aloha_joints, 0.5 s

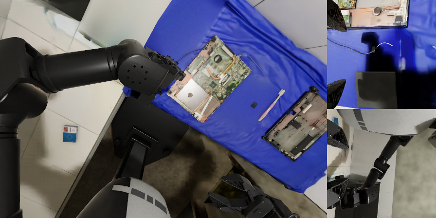R joints 24 -38 -18 -125 -47 3 84, 248 -145 367, -6 100 7, 100 5 8, 59. L joints -62 39 -79 -85 -53 -39 -62, 475 143 55, 22 -1 -98, 6 100 0, 92. Camera 433 153 709, -21 -14 -97, 54 -84 0
[-1.079, 0.684, -1.386, -1.491, -0.929, -0.675, -1.085, 1.00, 0.418, -0.672, -0.312, -2.188, -0.813, 0.059, 1.473, 0.64]

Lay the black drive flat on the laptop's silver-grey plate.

[-1.056, 0.755, -1.382, -1.525, -0.925, -0.673, -1.068, 1.00, 0.418, -0.672, -0.312, -2.188, -0.813, 0.059, 1.473, 0.65]
